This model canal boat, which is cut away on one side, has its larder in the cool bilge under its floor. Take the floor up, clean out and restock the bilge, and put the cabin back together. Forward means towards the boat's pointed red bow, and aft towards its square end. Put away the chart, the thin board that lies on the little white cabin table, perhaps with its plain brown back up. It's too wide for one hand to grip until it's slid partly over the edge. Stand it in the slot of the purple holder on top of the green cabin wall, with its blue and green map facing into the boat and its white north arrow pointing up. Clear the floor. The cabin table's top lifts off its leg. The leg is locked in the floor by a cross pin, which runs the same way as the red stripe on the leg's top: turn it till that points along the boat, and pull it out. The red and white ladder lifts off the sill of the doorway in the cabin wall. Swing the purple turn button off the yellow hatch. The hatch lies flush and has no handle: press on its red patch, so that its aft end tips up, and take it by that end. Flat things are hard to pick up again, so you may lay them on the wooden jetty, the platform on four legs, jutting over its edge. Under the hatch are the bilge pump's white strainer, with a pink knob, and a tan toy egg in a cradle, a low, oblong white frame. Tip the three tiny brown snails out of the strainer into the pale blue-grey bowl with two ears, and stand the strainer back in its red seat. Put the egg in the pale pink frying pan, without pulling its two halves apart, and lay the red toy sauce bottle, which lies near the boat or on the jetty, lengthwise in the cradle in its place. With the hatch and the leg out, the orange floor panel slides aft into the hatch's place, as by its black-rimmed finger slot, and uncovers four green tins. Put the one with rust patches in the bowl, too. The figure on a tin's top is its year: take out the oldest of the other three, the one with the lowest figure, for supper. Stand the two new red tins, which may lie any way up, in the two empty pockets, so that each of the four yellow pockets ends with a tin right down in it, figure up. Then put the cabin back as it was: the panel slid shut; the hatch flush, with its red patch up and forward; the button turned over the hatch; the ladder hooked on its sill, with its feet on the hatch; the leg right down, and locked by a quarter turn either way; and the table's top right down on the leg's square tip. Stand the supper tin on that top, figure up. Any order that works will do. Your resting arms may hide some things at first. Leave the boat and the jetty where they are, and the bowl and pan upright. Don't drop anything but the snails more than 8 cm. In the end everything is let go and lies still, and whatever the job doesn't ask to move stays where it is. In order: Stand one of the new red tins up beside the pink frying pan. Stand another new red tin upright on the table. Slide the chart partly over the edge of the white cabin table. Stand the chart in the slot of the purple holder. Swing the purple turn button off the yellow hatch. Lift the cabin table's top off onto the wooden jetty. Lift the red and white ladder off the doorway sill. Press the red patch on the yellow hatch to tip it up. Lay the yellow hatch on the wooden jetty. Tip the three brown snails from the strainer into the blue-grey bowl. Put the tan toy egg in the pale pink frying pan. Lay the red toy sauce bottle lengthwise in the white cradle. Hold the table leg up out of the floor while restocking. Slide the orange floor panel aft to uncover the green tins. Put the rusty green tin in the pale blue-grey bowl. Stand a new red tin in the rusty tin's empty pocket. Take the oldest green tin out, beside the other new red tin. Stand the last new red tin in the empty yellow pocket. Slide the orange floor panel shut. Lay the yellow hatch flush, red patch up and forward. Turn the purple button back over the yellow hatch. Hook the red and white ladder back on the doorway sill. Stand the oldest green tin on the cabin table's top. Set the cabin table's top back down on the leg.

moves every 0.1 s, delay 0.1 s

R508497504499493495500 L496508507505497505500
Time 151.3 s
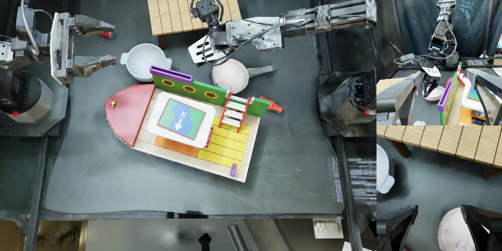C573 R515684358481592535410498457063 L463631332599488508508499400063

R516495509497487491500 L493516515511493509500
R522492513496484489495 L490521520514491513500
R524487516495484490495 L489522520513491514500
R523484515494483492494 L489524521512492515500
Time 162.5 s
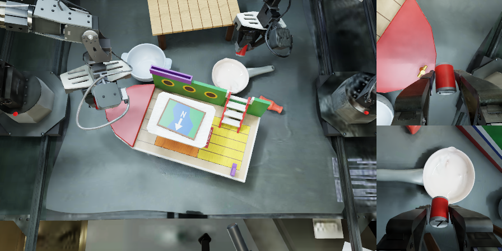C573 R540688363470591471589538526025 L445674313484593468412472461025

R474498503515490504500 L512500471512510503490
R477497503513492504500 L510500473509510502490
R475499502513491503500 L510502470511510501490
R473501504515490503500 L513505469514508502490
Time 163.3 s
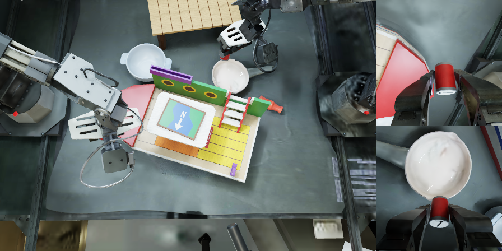C573 R528690362470595492577529556025 L449678295470596500409472469025

R474502502512491503500 L511511471513505498490
R472503504515489503500 L514514470516503496490
R475502503512491503500 L512511475513502496490
R473502501513490503500 L511513472513503495490
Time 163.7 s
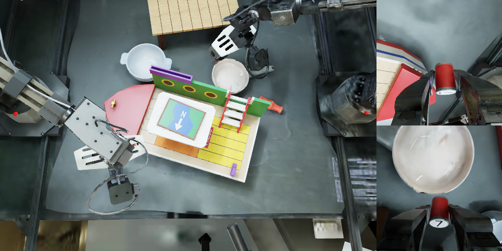C573 R521692361469595502569521569025 L450684285470593519408477468025

R471501503515489503500 L513516470515501493490
R475501503512492503500 L512512476512501493490
R474501502512491503500 L510513473511502492490
R473502503513490503500 L512514473511500490490
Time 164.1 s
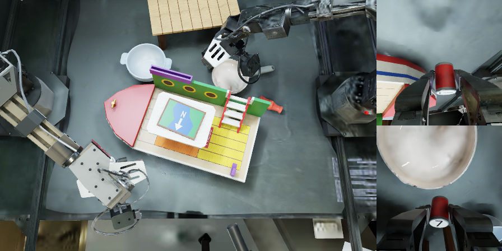C573 R515694360467594511561512579025 L452690277473590535407486466025

R474502502512490503500 L512514475510500490490
R479506501509493503500 L509514481506501493490
R484510502506496503500 L508513487502501494490
R487511503505497503500 L509513491501500495490
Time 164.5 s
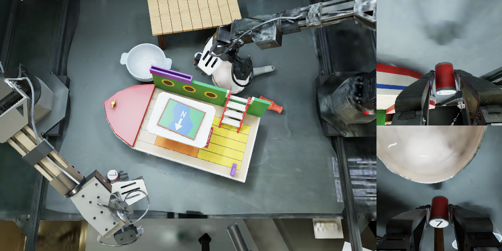C573 R509697360465592519553503585025 L453696271479586546406496465025

R489510503504497503500 L509510492500500496490
R490508502503497502500 L508507492499500496490
R494508501 L506505493498501496490
R495507501 L506504493498501496490
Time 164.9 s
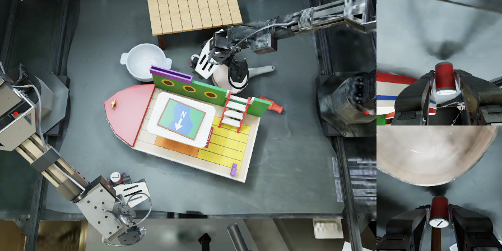C573 R507700360463590521551501586025 L454701271480586548407498464025

R495507501 L506504494499501497490
R497509501 L505505495
R497508501 L505504496499500497490
R497505501 L505501495498500497490
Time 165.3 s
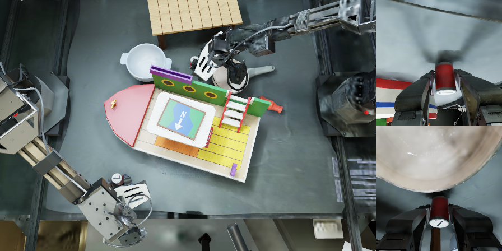C573 R507703361462590522551500586025 L454704270480586548406498465025

R497502501 L505499495498500497490
R497501501 L505498496
R497501501 L505498497
R498501501 L504497497
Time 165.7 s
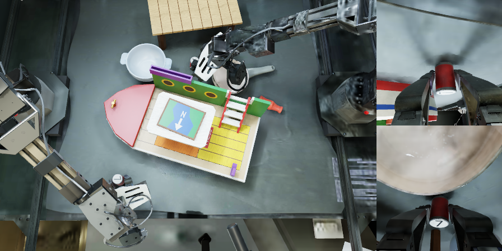C573 R506703361462590522550500586025 L455704270481586547406498465025

R497501501 L504497496
R498501500 L503498497
L503497497
L503497497
L502497497
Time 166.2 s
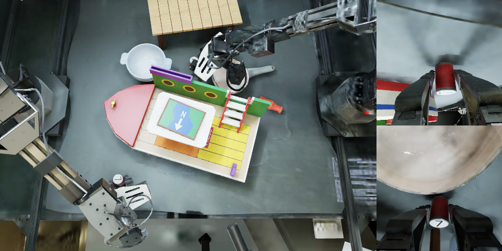C573 R506703361462590522550501586025 L455705270482586547406499465025

L501497498
L501498499
L501498499
L501498499
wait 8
R499500500500500500520 L500500500500500500523
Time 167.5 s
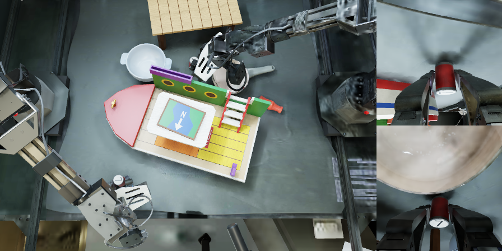C573 R506703361461590522550501586025 L455704269482587547406500465025

R499500500500500500520 L500500500500500500523
R499499500500500500513 L500500500500500500516
R498497500
R499497500
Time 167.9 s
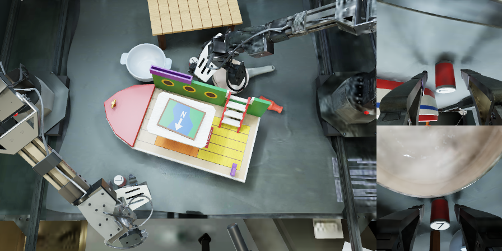C573 R506704361462590522550500587044 L455704269482587547406500465047

R498497500
R498497500
R502478498 L501485496
R507460495 L503469492
R505448494501500504489 L505467493501504501500
R502449493501500506489 L505473495501508501500
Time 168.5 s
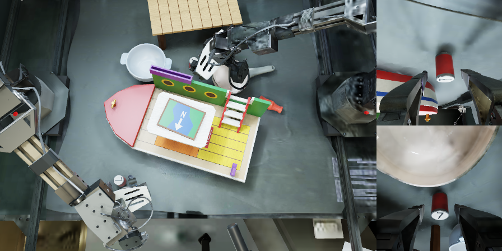C573 R507697360462590522551500586042 L456698268483587547406500465047

R501453493501500506493 L506479498502510502500
R503469495501500503500 L505486499501507501500
R502469495501499503488 L505490501502509501500
R500464496501500505488 L506492502502511502500
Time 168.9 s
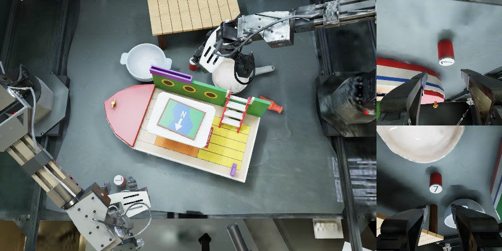C573 R508684358458588523551502586031 L458691267486585550403499475047

R498455495502500507493 L507491501503514502500
R497466496501500505500 L505494501502509501500
R497466494501499504495 L505494502502509502500
R497462493501500504495 L506494502503511503500
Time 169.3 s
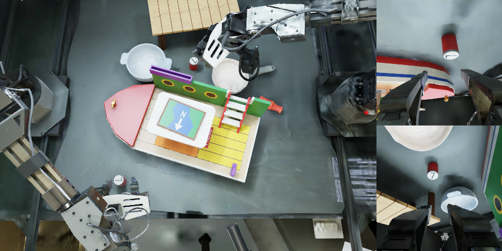C573 R508673356454585523550504586021 L459689268491584554401498488047

R497454491501499505500 L508493503504513503500
R497467493500499504500 L505495502503509501500
R496472485499499500500 L505496502503510502500
R495474476498498495500 L506494503504511503500
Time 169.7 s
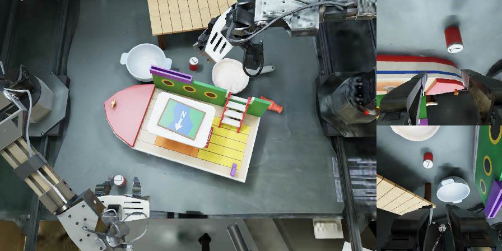C573 R507661353451584523550505587017 L461687268496582558400495500047

R494471469497497493500 L507493503505513504500
R494480464496497489500 L508491503506515504500
R494491463496496485500 L510491504508518505500
R494499460496496481500 L511490504509519506500
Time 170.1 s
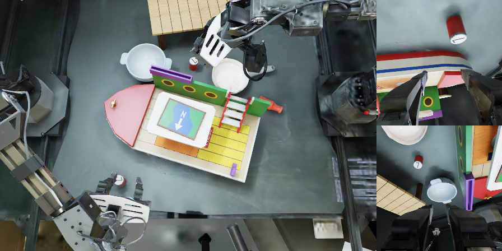C573 R506653342459589518548504588017 L464684270503578563402490517047

R494502459496496480500 L511490505510518506500
R496502472498497486500 L507495504507512504500
R496504473498497485500 L508496504508512505500
R495505471497497482500 L509495504510514507500
